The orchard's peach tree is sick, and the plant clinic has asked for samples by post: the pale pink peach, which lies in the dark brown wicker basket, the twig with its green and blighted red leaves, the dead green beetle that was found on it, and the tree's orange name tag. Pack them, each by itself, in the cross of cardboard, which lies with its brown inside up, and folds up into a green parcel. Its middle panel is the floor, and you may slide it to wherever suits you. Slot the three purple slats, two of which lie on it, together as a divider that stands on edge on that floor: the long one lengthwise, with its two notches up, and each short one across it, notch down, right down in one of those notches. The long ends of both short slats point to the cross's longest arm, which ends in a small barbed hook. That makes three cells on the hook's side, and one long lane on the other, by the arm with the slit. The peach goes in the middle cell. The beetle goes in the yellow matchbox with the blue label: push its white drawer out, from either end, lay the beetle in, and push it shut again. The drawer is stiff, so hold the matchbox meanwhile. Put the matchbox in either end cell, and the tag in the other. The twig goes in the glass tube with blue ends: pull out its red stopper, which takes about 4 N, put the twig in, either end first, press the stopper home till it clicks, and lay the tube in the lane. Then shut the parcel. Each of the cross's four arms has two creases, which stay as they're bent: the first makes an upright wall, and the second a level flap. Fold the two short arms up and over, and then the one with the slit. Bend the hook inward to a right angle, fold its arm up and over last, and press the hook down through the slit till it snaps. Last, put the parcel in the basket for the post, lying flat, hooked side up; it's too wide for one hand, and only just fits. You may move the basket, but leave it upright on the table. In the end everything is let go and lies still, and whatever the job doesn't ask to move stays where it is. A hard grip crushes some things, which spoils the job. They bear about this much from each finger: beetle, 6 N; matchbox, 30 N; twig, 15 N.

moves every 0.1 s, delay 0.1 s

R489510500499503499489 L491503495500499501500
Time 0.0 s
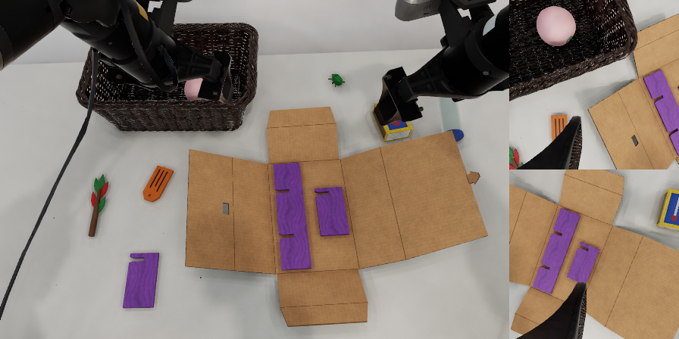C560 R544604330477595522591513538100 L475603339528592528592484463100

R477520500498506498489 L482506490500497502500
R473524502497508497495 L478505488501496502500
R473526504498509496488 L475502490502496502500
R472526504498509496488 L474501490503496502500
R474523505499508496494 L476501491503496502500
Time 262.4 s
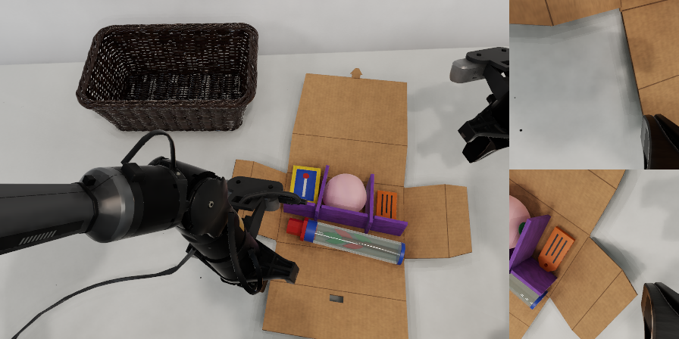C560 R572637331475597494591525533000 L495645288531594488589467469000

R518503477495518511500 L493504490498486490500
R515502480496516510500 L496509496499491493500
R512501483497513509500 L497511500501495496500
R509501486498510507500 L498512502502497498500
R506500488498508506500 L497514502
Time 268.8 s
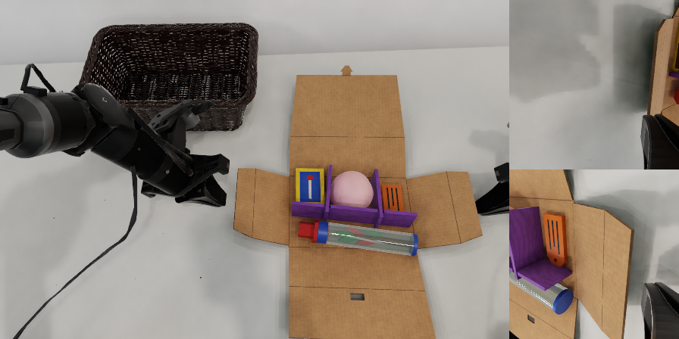C560 R577651318444583499583556493000 L481642319556583497583444495000

L503512504
L505513503
L504512504
L504512504
L504511504500498499500
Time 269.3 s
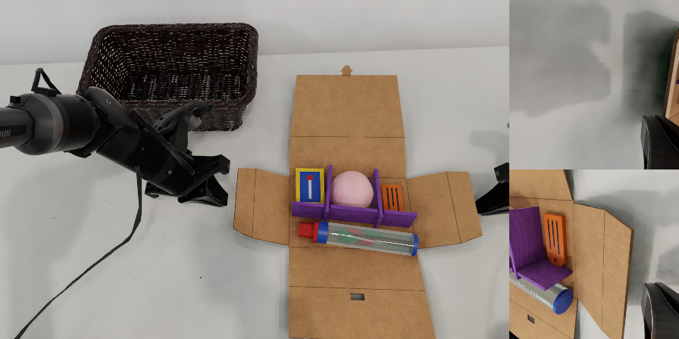C560 R577651318444583499583556493000 L481645320557582496582443496000

L505512504
L504510504
L502508503
L501505502
L500504502
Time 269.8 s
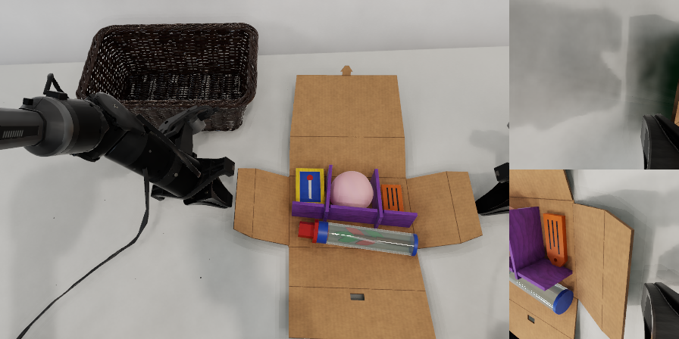C560 R577651318444583499583556493000 L483648321558582496582442496000

L500504502
L500504502
L500504502
L500502501
hold
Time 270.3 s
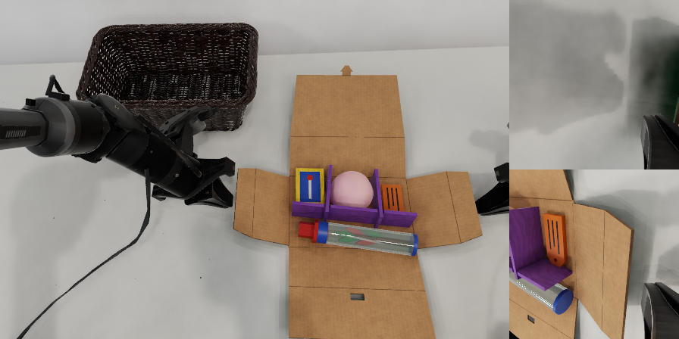C560 R577651318444583499583556493000 L483649321558582497582442497000

hold
R492498500 L507499500
R485497501 L515497499
R482490500 L518490499
R484483501 L516484499
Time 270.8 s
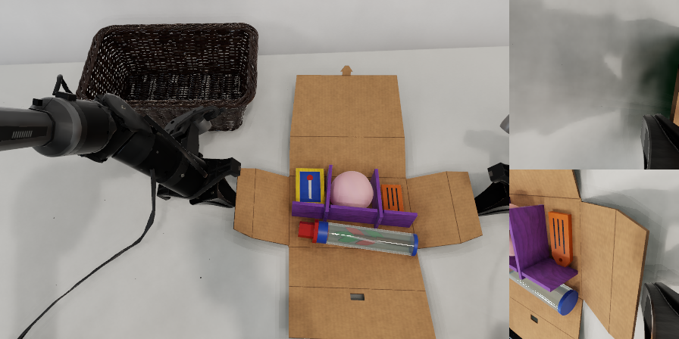C560 R574651318443582498582557494000 L486648321557582497582442496000

R486479502 L515481500
R484478501 L516478499
R481479499 L518477497
R479479498 L519478496
R478480498 L519478496
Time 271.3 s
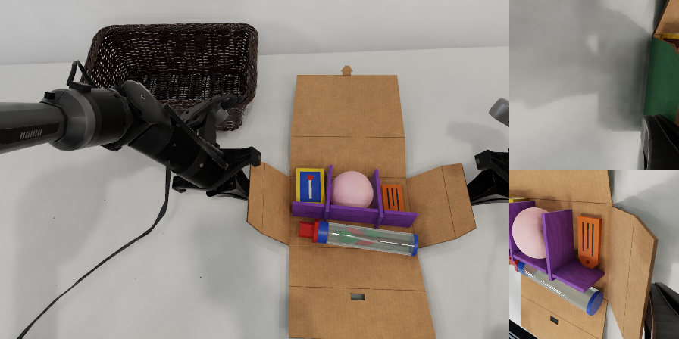C560 R568644319445583499583555494000 L492642322557582498582443497000

R478480498 L519479496
R477482498 L520480497
R476483498 L521481497
R475485499 L522483497
R474486499 L522485497
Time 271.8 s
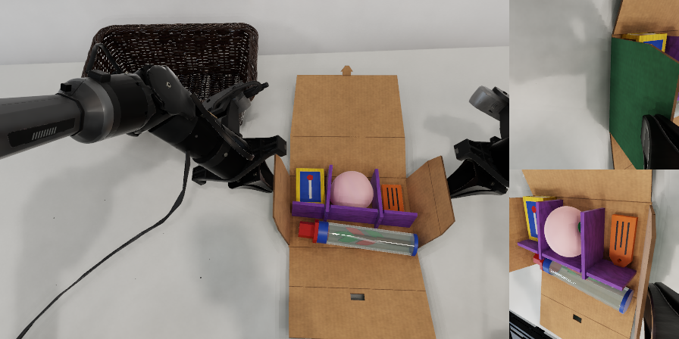C560 R560639319445584499583555494000 L501636321557582498582443497000

R482489499 L515490497
R485496500 L513498496
R487501501 L512504496
R487503501 L512506497
R490503500 L509505497
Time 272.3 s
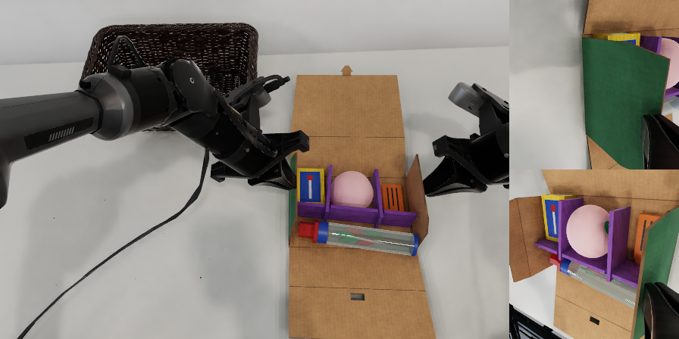C560 R553637319444583498583555494000 L507634321558582497582442497000

R493505500 L505506498
R495507500 L504508498
R495509500 L503510498
R496511500 L503511498
R497512500 L503512498
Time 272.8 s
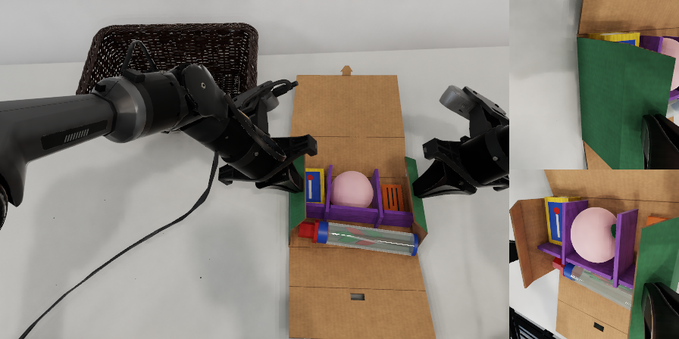C560 R550638319444583499583556494000 L509636321558582497582442497000

R498510499 L502511498
R499508498 L500509498
R499508498 L499507498
R500507498 L498506498
R500507498 L498507498
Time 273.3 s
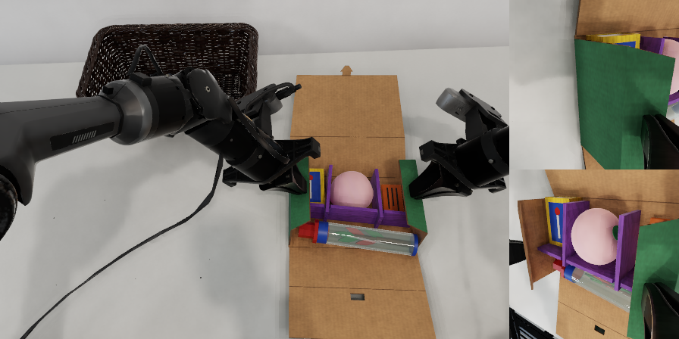C560 R550639320443582499582557494000 L510637321558581497581442497000

R500507498 L498507498
R500506498 L498506498
R501504498 L498505498
R501503498 L498505498
R501502499 L498505498
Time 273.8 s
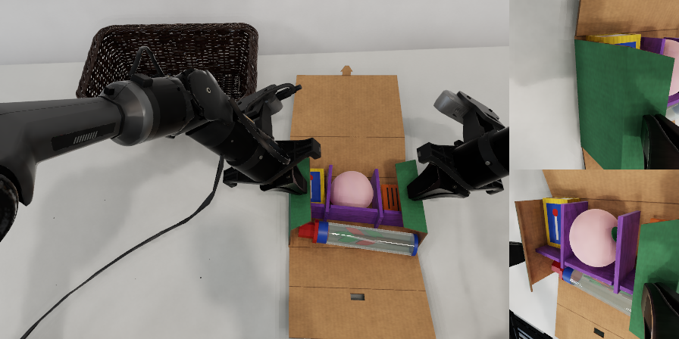C560 R549640320443582500582556494000 L511638321558581497581442497000

R501502499 L498504498
R501501499 L498503498
L498502498
L499502498
L499502498
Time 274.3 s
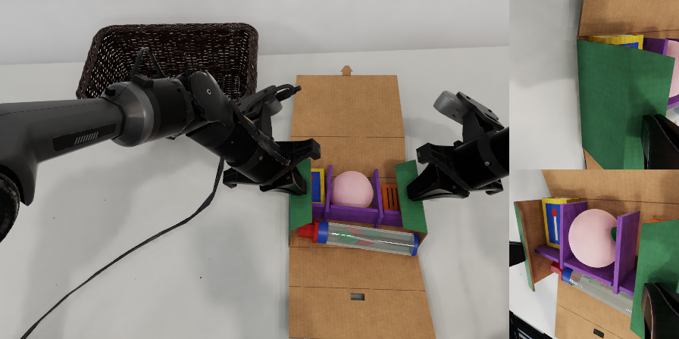C560 R549641320443582500582556494000 L510638321558581497581442497000

L499502498
L499502498
L499501499
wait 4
R500485498501499500500 L500485500501501500500
R500470497502498499500 L500470501501502500500
R499471490506492494500 L502473503505509501500
R497472485512486492500 L508475508510516500500
R495478483515483490500 L512477513514520499500
R495482481516482489500 L514481513515522499500
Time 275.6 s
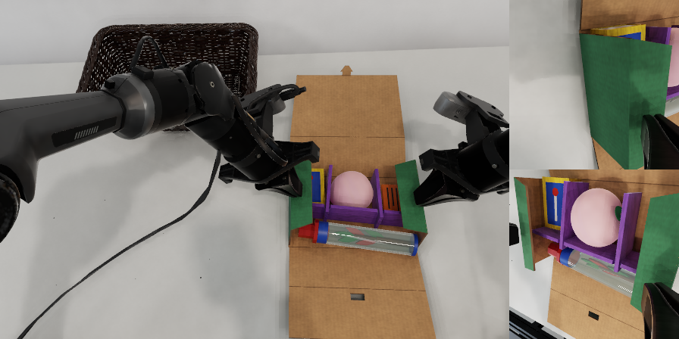C560 R550636314451587497587550502000 L509637320553584493583446487000

R496484483517482488500 L514484511515523500500
R497484485518482488500 L513485511515523500500
R497485485517482489500 L513484512515523500500
R496486484517482489500 L514484512515523499500
R496487484517483489500 L514484512515523499500
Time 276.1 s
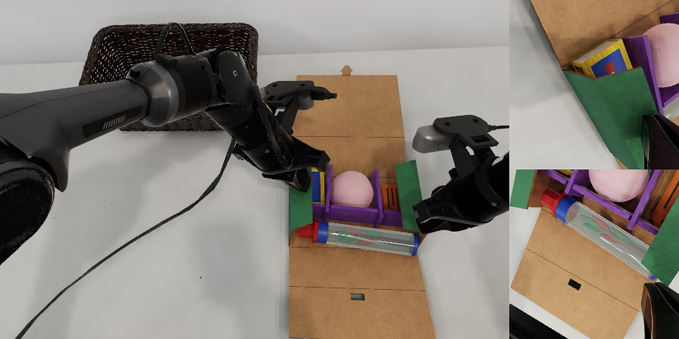C560 R549634303467594500589531533000 L512638323547588489576454454000

R496488484517483489500 L514484512515523500500
R495489485517483489500 L514485512515523500500
R495490485517483490500 L514486512515522500500
R494491484517483490500 L514487513515522500500
R494492484516484491500 L514487513514522500500
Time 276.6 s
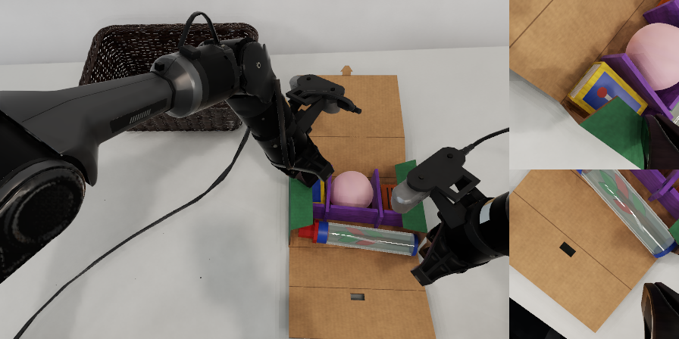C560 R548635293484598511579506561000 L514638325540591488557465426000

R494494484516484491500 L513487512514523500500
R493495483516484491500 L513486512514523500500
R493496483516484492500 L513486512515523500500
R493497483515484492500 L513484512515523500500
R495500482514485492500 L514483512515523500500
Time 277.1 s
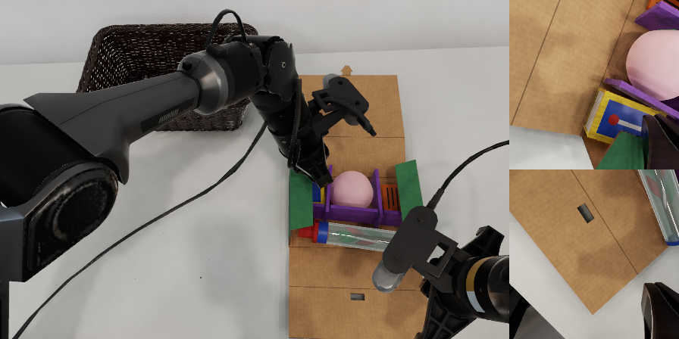C560 R547637284497596526559480579000 L517641329532594490531480407000

R496501481514485491500 L514483512514522499500
R496503480514486491500 L514483512514522499500
R496504480514486490500 L514483511514521499500
R497506480513486490500 L512489509511515498500
R497507480513486490500 L511494508507508497500
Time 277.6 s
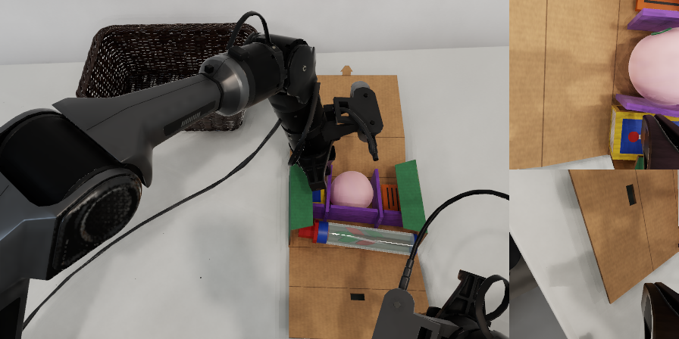C560 R546640274502590544531458585000 L520642331526596495501494400000

R497508480513486490500 L510498507505503496500
R497508480513486490500 L510500508504500496500
R497513487510491494500 L509499507504499496500
R497516493506496498500 L507498506503499496500
R497517497 L507498506503499497500
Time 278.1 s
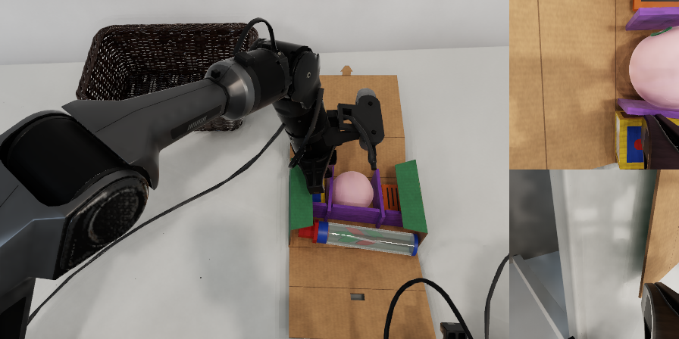C560 R546647267506580559504441580000 L521644331526597496496497400000

R495511497 L507498505502499497500
R495509499 L507498505502499497500
R495508501 L507497505502499497500
R496508502 L507498505502499497500
R496507502 L507498505502499497500
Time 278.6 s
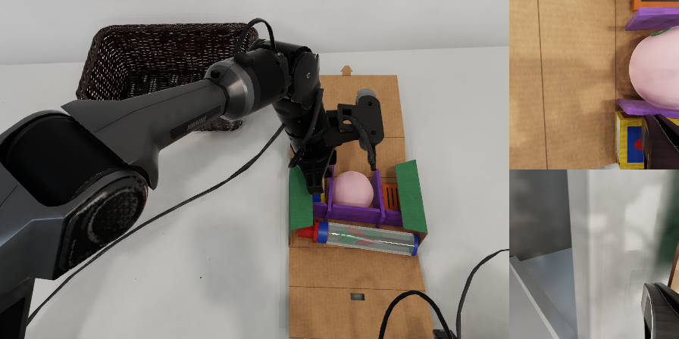C560 R546653267506580560503439580000 L521644331526597496495497400000

R496506502 L507497505502499497500
R496505502 L507497506502499497500
R496505503500502502500 L507498506502499497500
R496503502 L507498505502499497500
R496501501 L507498505502499497500
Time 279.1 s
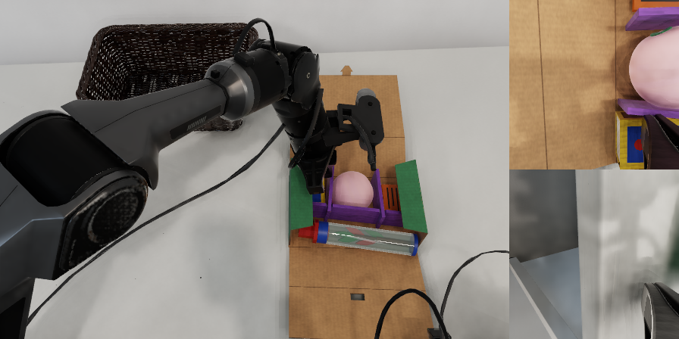C560 R546656268506580560502440580000 L521644331526597496495497400000

R496498500 L507497506502499497500
R496497500 L507497505502499497500
R496497501 L507498505502499497500
R496497500 L507498506502499497500
R496497500 L507497505502499497500
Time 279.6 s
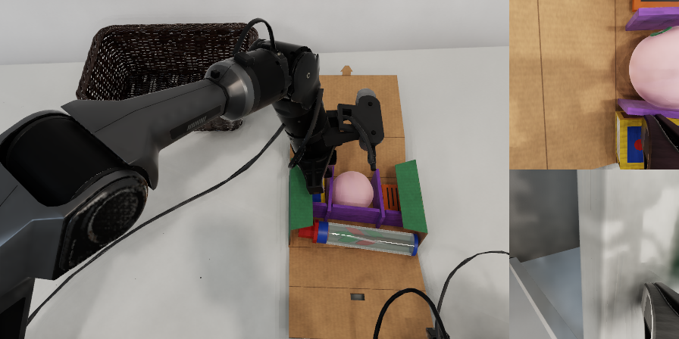C560 R546657268506580560503440580000 L521644331526597496495497400000

R497497500 L507498505502499497500
R498497501 L507497506502499497500
R498498501 L507497505502499497500
L507498505502499497500
L507498506502499497500
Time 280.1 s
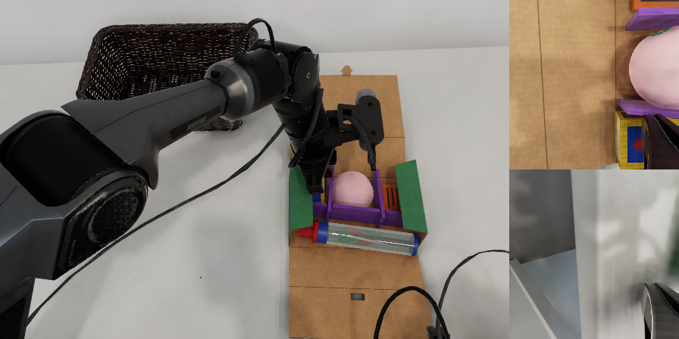C560 R546656269506580560504440580000 L521644331526597496495497400000

L507497506502499497500
L507497505502499497500
L507497505502499497500
L507497505502498497500
L507498505502498497500
L507494505502499497500
L507491504502499497500
L508488503502499497500
L508485502502499497500
L508486502502499497500
L508486502502499497500
L508486502502499497500
L508486502502499497500
L508486502502499497500
L508487502502500497500
L506488503502500497500
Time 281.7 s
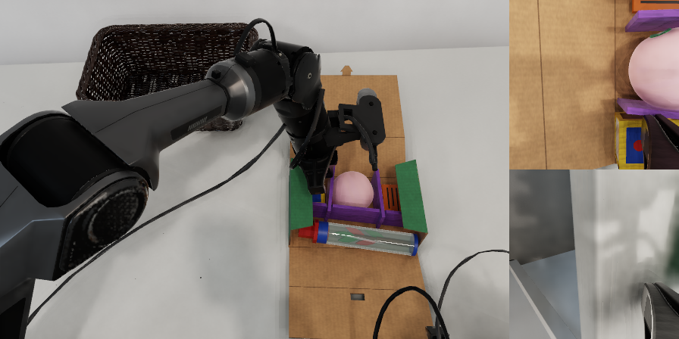C560 R546656269505580560504440580000 L521644331526597496495497400000

L504489504502499497500
L502491504
L501493503
L501496503
L500499502
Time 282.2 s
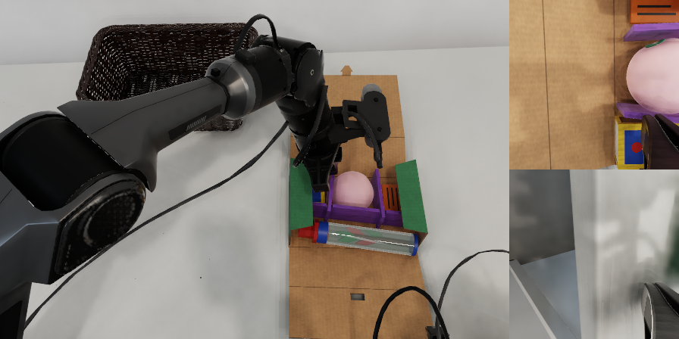C560 R546656269505580560504440580000 L523641331528596498495499400000

L500500502
L500502501
L500505500
L500507500
L499509499
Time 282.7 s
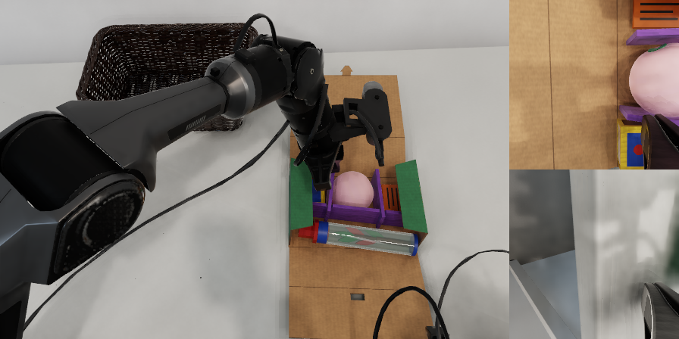C560 R546656269505580560504440580000 L523641332529596499496500400000

L498511498
L498513498
L498511498
L497510497
L497510497
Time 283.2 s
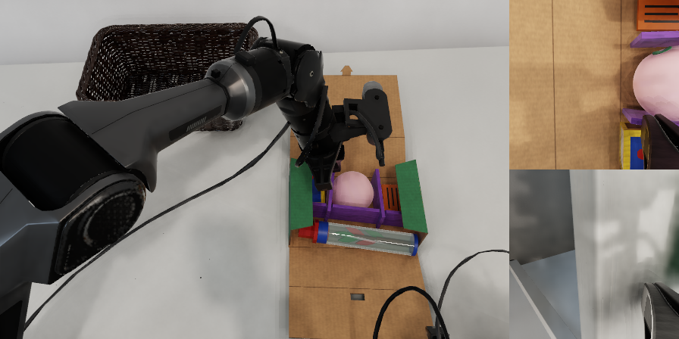C560 R546656269505580560504440580000 L524642332530595500497501400000

L497510497
L497509497
L497508498
L498505499
L499502499
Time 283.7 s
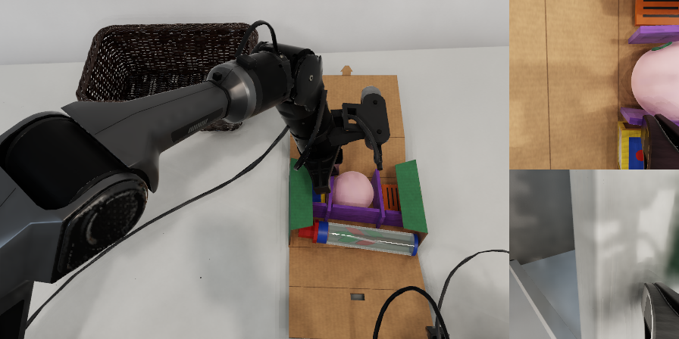C560 R546656269505580560504440580000 L523643332529596499496500400000

L499502499
L499502500
L499502499
L499502499
L499502500
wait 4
R500500506 L500504500
R501500511 L500506500
R501496514 L500506500
R500492513 L500506500
R502485510500497499500 L500506500
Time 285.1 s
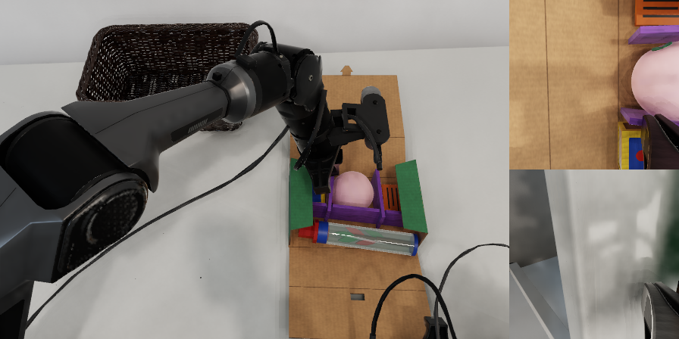C560 R545655272505580560508440580000 L523644332529596499496500400000

R503479508501497498500 L499506499
R506473512502498497500 L499505499
R508470516502499496500 L499505499
R506468519501499497500 L499505499
R505467521501499497500 L499505499
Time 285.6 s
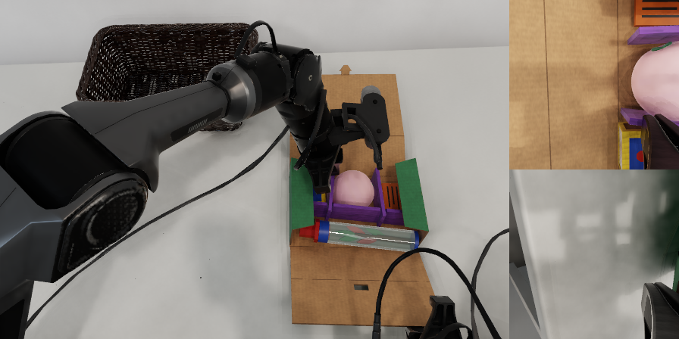C560 R545646275504581559506441580000 L523644332530596499496500400000

R504468524502499497500 L499505499
R504469525502499497500 L499505499
R503472527 L499505499
R502473528 L499505499
R501476530 L499505499
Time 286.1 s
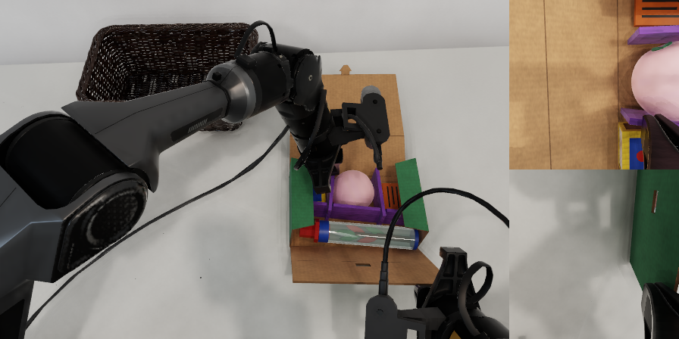C560 R546634285505580560506440580000 L523644332530596499496500400000

R501478532 L499505499
R499482534500497500500 L499505499
R496485535500496501500 L499505499
R495491536501496501500 L499505499
R494498536501496501500 L499505499
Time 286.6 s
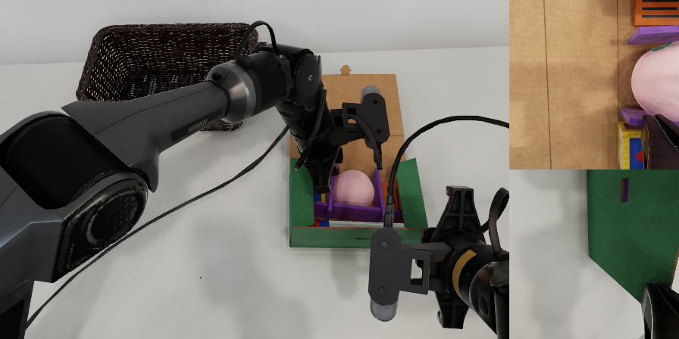C560 R548626299508580559507440580000 L523644332530596499496500400000

R494508535501496501500 L499505498
R494515535501495500500 L499505499
R494520529501495500500 L499505498
R493521522501495500500 L499505498
R494521516500497501500 L498505497
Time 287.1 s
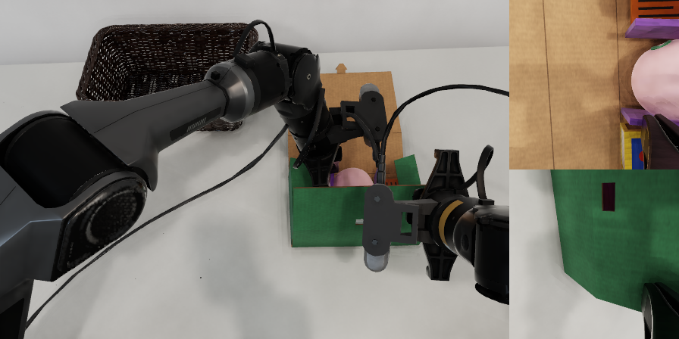C560 R548630312507580560507440580000 L523643334530595500498501400000

R495517509499497500500 L499505492498502502500
R495519504498497500500 L501505488497503503500
R496521500498496500500 L502504487497503503500
R496524499497496500500 L502504487497503502500
R497526496496496499500 L502504485496503502500
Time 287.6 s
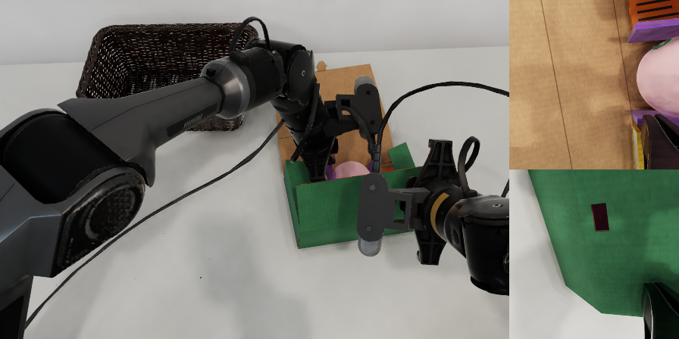C560 R548632317506577564508436576000 L522643337531595504499505400000

R497527494494496498500 L502505483495503502500
R500500500500500500500 L500500500500500500500
R500500500500500500500 L500500500
R500505498 L500501497
R499504498 L500501498
